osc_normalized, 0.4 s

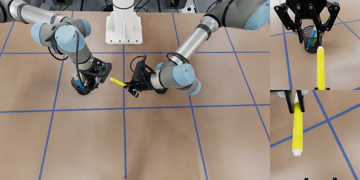R 511 -135 159, -1 11 -99, 90 -43 -6, 45. L 533 9 159, -23 -67 -71, -95 32 0, 14. Camera 849 -1 812, -41 7 -91, 5 100 5

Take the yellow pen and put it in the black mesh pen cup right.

[-0.043, 0.087, 0.115, 0.132, -0.085, 0.066, -0.01, 0.000, 0.000, 0.000, 0.000, 0.000, 0.000, 0.99]
